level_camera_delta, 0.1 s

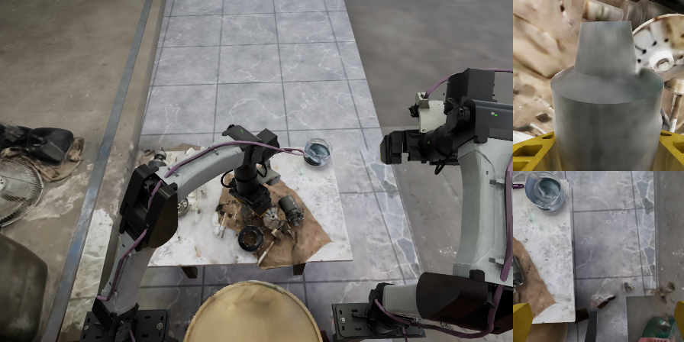R 327 533 409, 1 88 47, 100 0 0, 94. L -28 761 407, 8 99 -15, 73 -16 -67, 50. Camera 846, -2 82 57, 100 2 0

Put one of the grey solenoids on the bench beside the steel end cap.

R500500500 L503478502503500495457
